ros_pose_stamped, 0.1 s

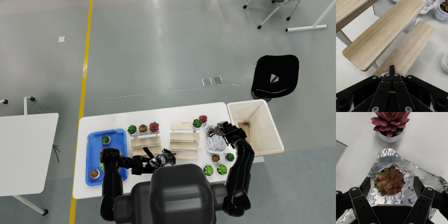R 448 -320 61, 30 15 -94, 45 -89 0, 77. L 286 -32 69, 36 -54 -76, -83 -56 1, 0. Camera 24 4 1356, 41 0 -91, -4 -100 -1
right_pose: {position: {x: 0.4480, y: -0.3195, z: 0.0607}, orientation: {x: -0.958, y: -0.228, z: -0.168, w: 0.039}}
right_gripper: {position: 0.0773}
left_pose: {position: {x: 0.2862, y: -0.0323, z: 0.0686}, orientation: {x: 0.830, y: -0.439, z: 0.301, w: 0.164}}
left_gripper: {position: 0.0000}

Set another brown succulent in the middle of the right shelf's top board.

right_pose: {position: {x: 0.4480, y: -0.3162, z: 0.0565}, orientation: {x: -0.958, y: -0.228, z: -0.166, w: 0.043}}
right_gripper: {position: 0.0472}
left_pose: {position: {x: 0.2860, y: -0.0326, z: 0.0686}, orientation: {x: 0.830, y: -0.439, z: 0.301, w: 0.165}}
